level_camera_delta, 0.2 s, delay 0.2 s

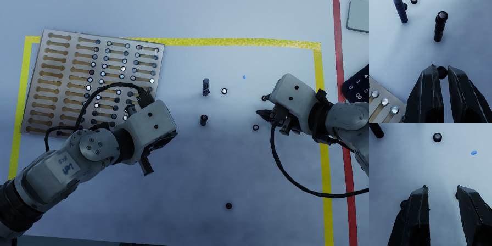R 128 657 156, -65 68 34, 48 2 88, 24. L -40 625 105, 64 71 31, 46 -2 -89, 9. Camera 689, -3 98 19, 100 3 0

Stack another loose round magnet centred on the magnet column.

R508500505501500499501 L513491507502502499491
